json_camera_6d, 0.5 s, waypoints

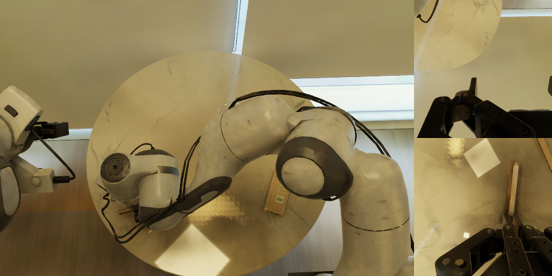R -200 208 1120, 0 42 91, 25 88 -41, 7. L -353 -21 786, -2 -11 99, -100 4 -2, 87. Camera 1117, 0 -42 -91
{"right": {"position": [-0.200, 0.208, 1.120], "rotation": [0.967, -0.232, 0.105, 0.254, 0.878, -0.406], "gripper": 0.007}, "left": {"position": [-0.353, -0.021, 0.786], "rotation": [0.040, 0.993, 0.111, -0.999, 0.043, -0.020], "gripper": 0.087}}

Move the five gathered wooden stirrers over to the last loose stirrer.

{"right": {"position": [-0.200, 0.208, 1.121], "rotation": [0.967, -0.228, 0.114, 0.255, 0.875, -0.412], "gripper": 0.000}, "left": {"position": [-0.353, -0.021, 0.786], "rotation": [0.040, 0.993, 0.111, -0.999, 0.043, -0.020], "gripper": 0.088}}
